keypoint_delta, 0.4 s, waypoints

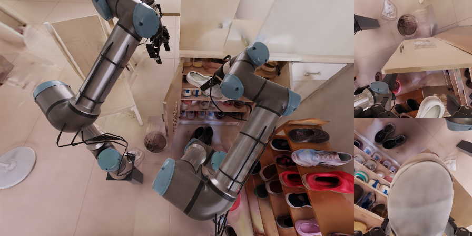R 166 594 520, -33 88 34, -77 -5 -63, 79. L -49 483 588, 27 96 -10, 38 -1 93, 88. Camera 860, 2 87 48, 100 -2 0

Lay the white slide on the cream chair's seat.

R387493547409482468508491489 L515503503502502493491500498
